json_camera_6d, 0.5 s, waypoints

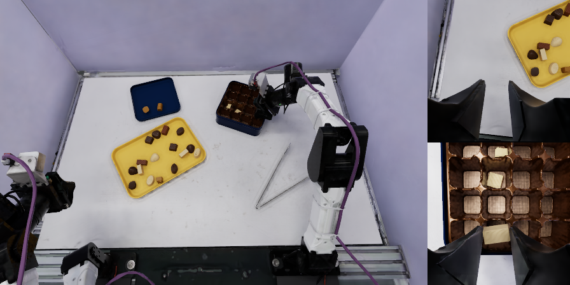R 168 -120 871, -65 7 76, 37 -85 39, 36. L -394 111 611, -8 -52 85, 99 -9 3, 30. Camera 803, -1 -44 -90
{"right": {"position": [0.168, -0.120, 0.871], "rotation": [-0.668, -0.529, -0.523, 0.368, -0.846, 0.386], "gripper": 0.036}, "left": {"position": [-0.394, 0.111, 0.611], "rotation": [-0.062, -0.850, -0.523, 0.995, -0.094, 0.035], "gripper": 0.030}}

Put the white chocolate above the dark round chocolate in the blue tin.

{"right": {"position": [0.169, -0.118, 0.873], "rotation": [-0.669, -0.539, -0.513, 0.375, -0.840, 0.393], "gripper": 0.031}, "left": {"position": [-0.394, 0.111, 0.611], "rotation": [-0.062, -0.851, -0.522, 0.995, -0.094, 0.034], "gripper": 0.031}}
